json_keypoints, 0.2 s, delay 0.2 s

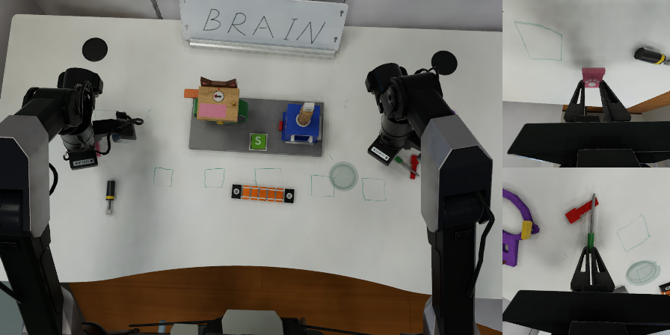R 397 -278 28, -17 -21 -96, -78 63 0, 9. L 374 373 40, -9 26 -96, -96 -27 2, 29. Camera 195 14 951, 17 1 -99, 3 -100 0
{"right": {"points": [417.5, -253.0, 143.9, 408.1, -286.8, 28.2, 385.6, -268.5, 28.3]}, "left": {"points": [384.5, 342.2, 155.6, 350.1, 366.3, 40.6, 397.3, 379.5, 39.7]}}

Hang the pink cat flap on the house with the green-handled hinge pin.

{"right": {"points": [417.8, -253.1, 159.9, 406.9, -283.7, 44.0, 391.3, -271.1, 43.8]}, "left": {"points": [384.6, 342.2, 155.8, 364.2, 370.2, 40.5, 383.5, 375.6, 40.2]}}
